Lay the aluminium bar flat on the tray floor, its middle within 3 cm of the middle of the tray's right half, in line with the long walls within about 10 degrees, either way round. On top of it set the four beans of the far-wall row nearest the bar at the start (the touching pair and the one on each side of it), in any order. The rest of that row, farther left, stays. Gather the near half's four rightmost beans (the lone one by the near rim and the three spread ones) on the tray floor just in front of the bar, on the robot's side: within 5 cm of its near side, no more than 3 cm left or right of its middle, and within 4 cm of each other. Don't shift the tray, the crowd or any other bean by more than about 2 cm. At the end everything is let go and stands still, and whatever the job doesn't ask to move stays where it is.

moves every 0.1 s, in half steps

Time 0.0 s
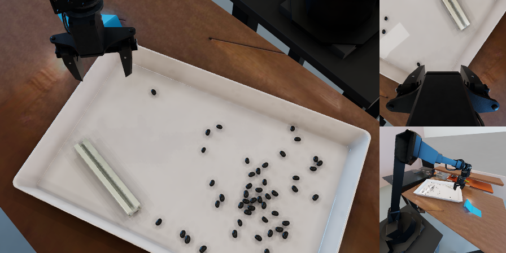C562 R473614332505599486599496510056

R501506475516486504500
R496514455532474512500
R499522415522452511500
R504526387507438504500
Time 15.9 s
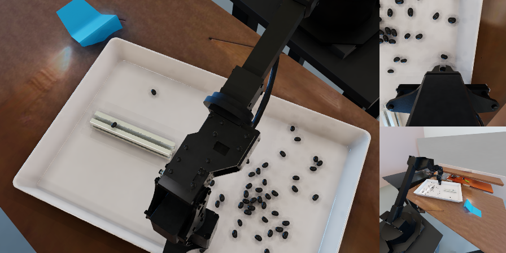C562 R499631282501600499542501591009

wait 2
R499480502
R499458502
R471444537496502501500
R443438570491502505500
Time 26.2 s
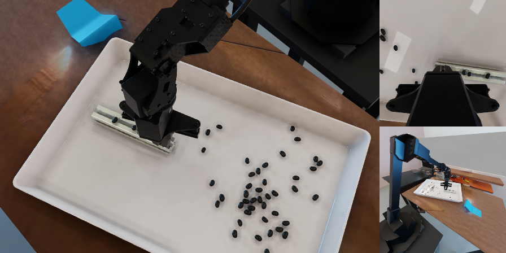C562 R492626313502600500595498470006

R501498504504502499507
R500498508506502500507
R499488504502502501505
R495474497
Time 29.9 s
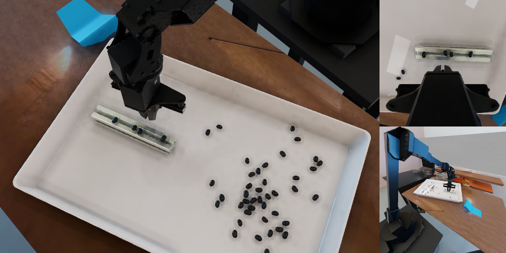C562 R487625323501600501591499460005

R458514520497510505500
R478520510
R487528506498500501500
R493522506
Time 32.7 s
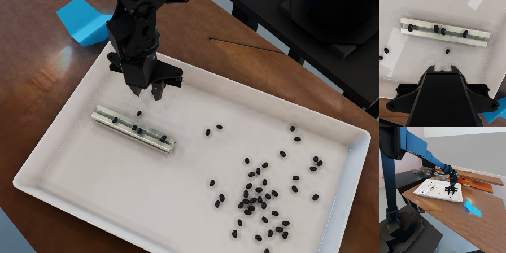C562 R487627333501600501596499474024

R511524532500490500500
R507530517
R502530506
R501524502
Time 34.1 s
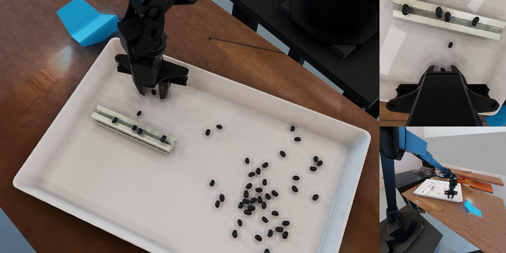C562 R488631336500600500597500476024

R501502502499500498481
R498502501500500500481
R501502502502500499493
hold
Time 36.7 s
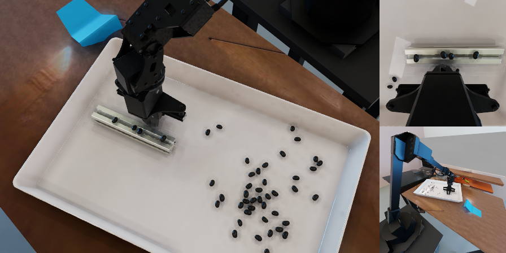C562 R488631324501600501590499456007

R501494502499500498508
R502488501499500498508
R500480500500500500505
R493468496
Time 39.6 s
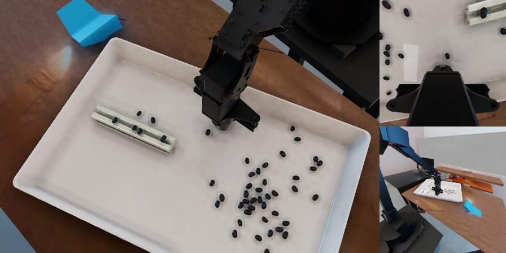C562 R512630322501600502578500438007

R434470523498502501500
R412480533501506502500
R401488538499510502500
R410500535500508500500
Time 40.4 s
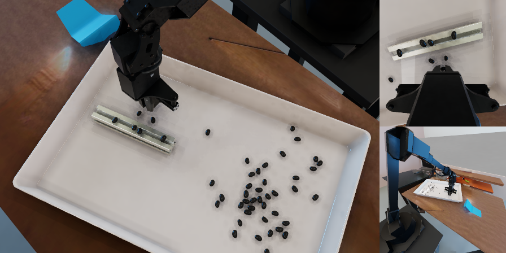C562 R487630329501600500576500436007

R490514509500502500500
R496506507
R493498506
R493494506
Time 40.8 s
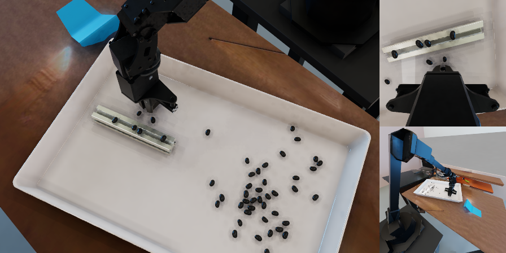C562 R487631330501600501576500436007

R495496505
R493494506
R493494506
R495496505
R497496503
R498496499
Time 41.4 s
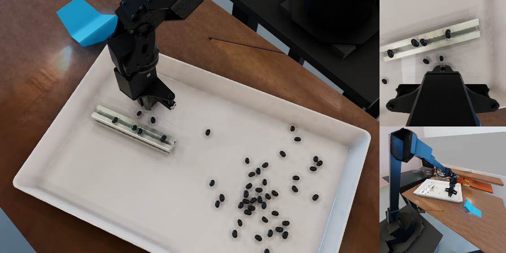C562 R486631331501600501576500435007

R499496498
hold
R502492499500498500507
R502490501500500500508
R499480498500500500505
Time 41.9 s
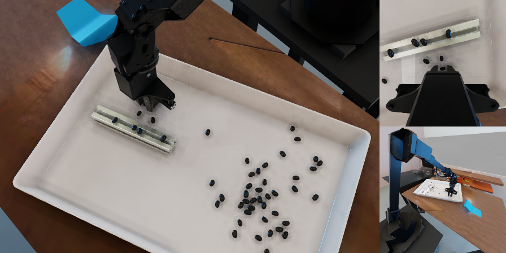C562 R486631331501600501576500435014

R496470495499500502500
R533462476499476502510
R576458458500452500510
R595476447500444500506
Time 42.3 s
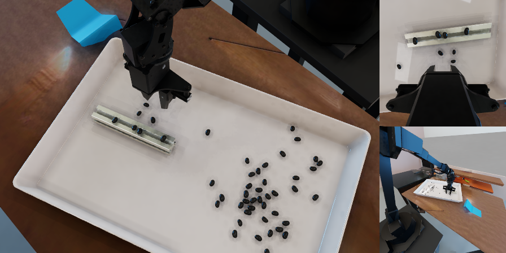C562 R493625327500600500587500451024

R597492438499442502500
R575514456499458498500
R554524469499474496500
R533530483499490498500
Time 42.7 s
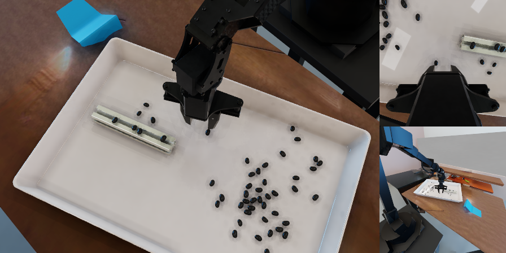C562 R505627320500600500597500474025

R523530487
R517528493
R512526497
R508516498
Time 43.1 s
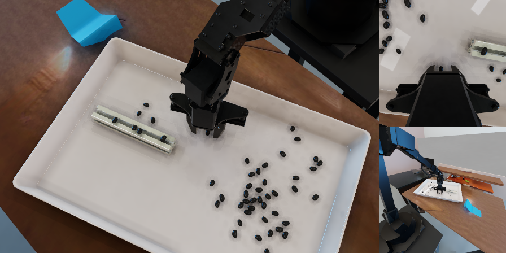C562 R507631320500600500597500475025

R508508498
R507502496
R507504496
R507504496
R507502496
R506502498
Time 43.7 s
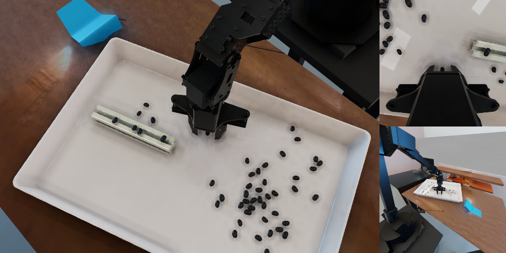C562 R507631319500600500597500475025

R504502499
hold
hold
R502502499499502498481
R502502499500500500481
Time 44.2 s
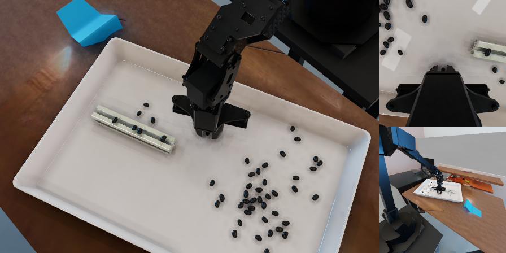C562 R508631319501600499597499475010

R500502500502500499492
hold
hold
hold
R499480498500500500507
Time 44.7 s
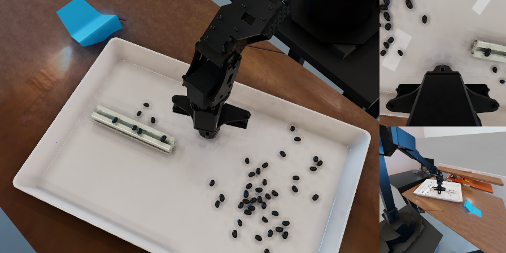C562 R508631319501600499597499474005

R497460497
R467462515498504501500
R432470533497510503500
R419484543499516502500
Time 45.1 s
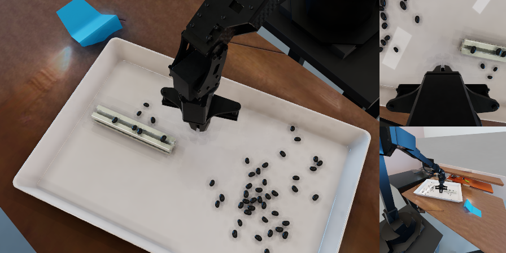C562 R502627321501600500596499473005

R414496549498520501500
R435508535499516502500
R453512524497512505500
R469512515497506503500
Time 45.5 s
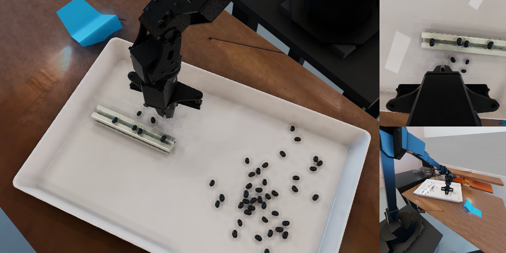C562 R493630326502600500594498466005

R475512513
R482504509
R487496506
R489492505
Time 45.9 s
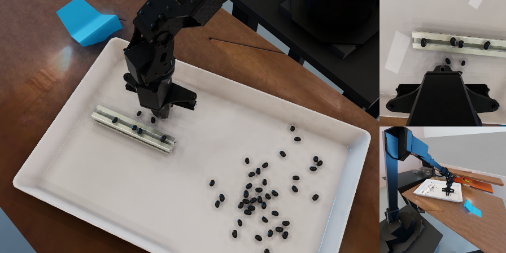C562 R491631327502600500594498466005

R489492505
R491494505
R494494502
hold
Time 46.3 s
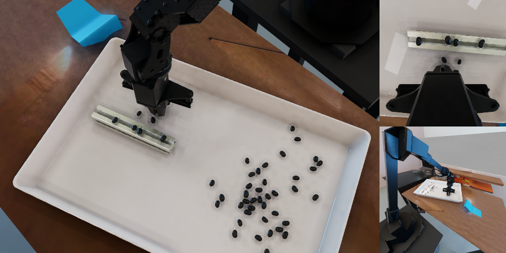C562 R490631328501600500594499465005

hold
hold
R502496501502500499514
R505490503502500499507
R502476501
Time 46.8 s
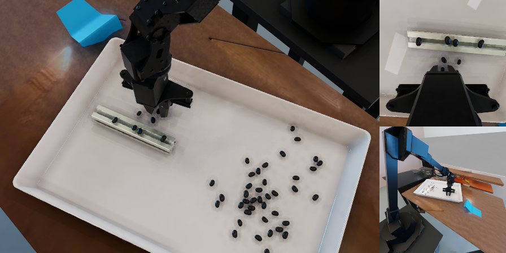C562 R490630328501600499594499465014

R502464499
R502428501500502500540
R502396501500502500540
R498386501501500504529
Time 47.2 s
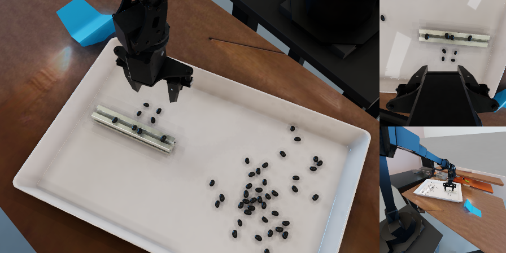C562 R490615328502600500594498465050

R497392503502500506509
R499438502
R501478502
R504498505
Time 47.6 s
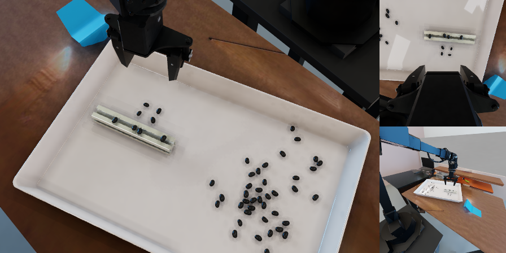C562 R489604327499600498594500465055

R503500503
R503502503
R503500503
hold
hold
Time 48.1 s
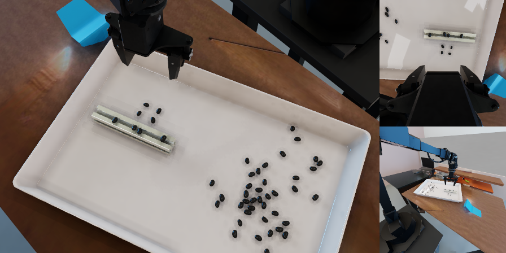C562 R489604328499600499593500465055

hold
hold
hold
hold
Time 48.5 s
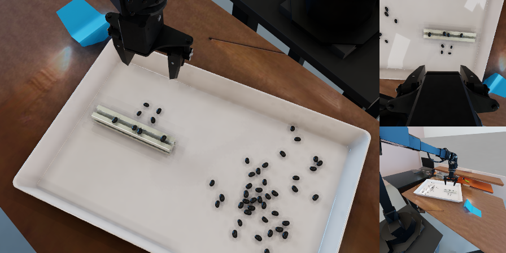C562 R489604328499600499593500464055

hold
hold
hold
hold
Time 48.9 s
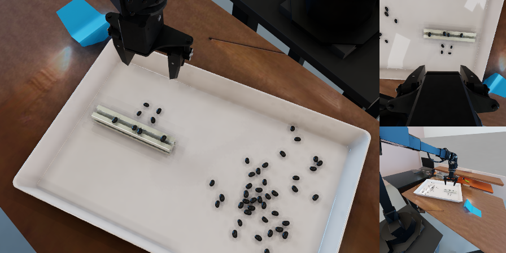C562 R489604328499600499593500464055

hold
hold
hold
hold
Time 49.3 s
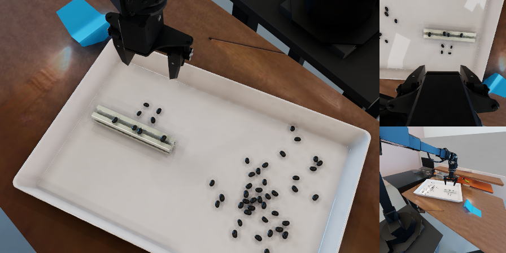C562 R489604328499600499593500464055

done
